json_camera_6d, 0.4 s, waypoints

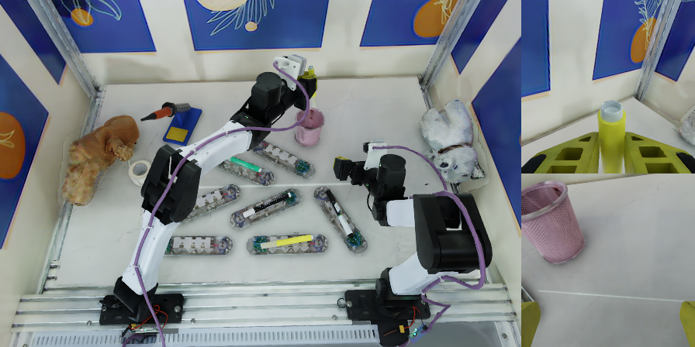R 271 -43 1031, -23 -55 81, 97 -7 22, 93. L 131 -255 953, 68 -60 42, 73 46 -51, 14. Camera 956, -2 -50 -86
{"right": {"position": [0.271, -0.043, 1.031], "rotation": [0.063, -0.833, -0.550, 0.972, -0.073, 0.222], "gripper": 0.093}, "left": {"position": [0.131, -0.255, 0.953], "rotation": [-0.113, -0.649, -0.753, 0.727, 0.463, -0.507], "gripper": 0.014}}

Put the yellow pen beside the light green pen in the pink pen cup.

{"right": {"position": [0.271, -0.043, 1.031], "rotation": [0.063, -0.832, -0.551, 0.972, -0.074, 0.222], "gripper": 0.093}, "left": {"position": [0.135, -0.238, 0.989], "rotation": [-0.068, -0.686, -0.724, 0.734, 0.457, -0.502], "gripper": 0.000}}
